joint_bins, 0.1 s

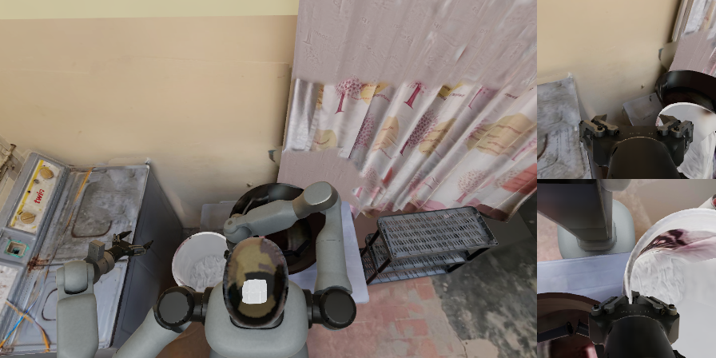R joints -153 -91 92 100 13 -6 -55, 252 121 221, -17 11 -98, 8 99 10, 5. L joints 143 -53 -113 -121 -52 35 52, 294 467 447, 74 -30 -60, -36 -93 1, 102. Camera -176 -17 1560, 56 0 -83, 2 -100 2

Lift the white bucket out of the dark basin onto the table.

123 129 130 127 122 127 125 0 128 128 128 128 128 128 128 255
